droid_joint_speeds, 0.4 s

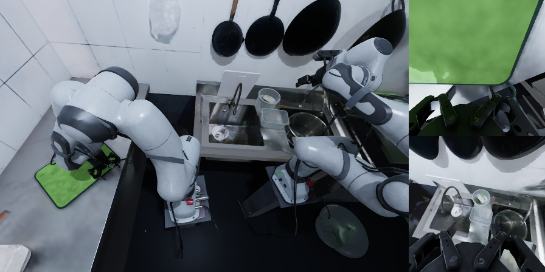R joints -5 -65 -6 -162 -2 127 -9, 348 -366 725, 50 -1 -87, -1 -100 1, 88. L joints 66 22 -2 -135 12 138 10, 161 685 326, -25 -24 -94, 67 -74 0, 88. Camera -259 311 1274, 53 -16 -83, -17 -98 8

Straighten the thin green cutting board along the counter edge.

[0.00, 0.00, 0.00, 0.00, 0.00, 0.00, 0.00, 0.00, -0.03, 0.06, 0.00, 0.11, -0.03, -0.06, -0.02, 0.00]
